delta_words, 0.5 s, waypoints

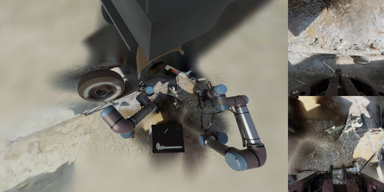R 568 1179 253, -1 100 0, 8 0 100, 24. L 23 1382 422, -10 92 37, -94 3 -33, 2. Camera 1480, 0 97 23, 100 0 0

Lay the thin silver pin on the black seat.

R open 1 L right 107 up 113 near 183 ccw 1 tipright 2 close 2
